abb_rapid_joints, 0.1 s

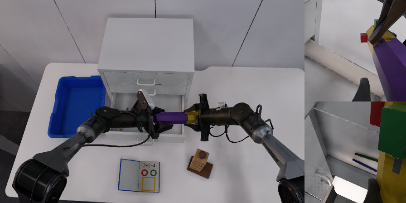R joints 15 93 -60 52 43 60, 343 -93 225, 28 67 -69, -92 -2 -39, 44. L joints -23 98 -59 -84 45 93, 322 -5 264, 21 -86 -46, -87 -38 31, 69. Camera 1 7 1014, 46 4 -89, 2 -100 -4
T_ROB_R: MoveAbsJ [14.7,92.5,-60.2,52.3,43.4,59.7], vmax, fine, tool0;
T_ROB_R: g_MoveTo 43.9;
T_ROB_L: MoveAbsJ [-23.5,97.6,-59.4,-83.7,45.5,92.7], vmax, fine, tool0;
T_ROB_L: g_MoveTo 69.4;

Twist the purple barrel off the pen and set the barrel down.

T_ROB_R: g_MoveTo 0.0;
T_ROB_L: MoveAbsJ [-23.7,97.7,-59.4,-84.1,44.9,93.5], vmax, fine, tool0;
T_ROB_L: g_MoveTo 69.7;
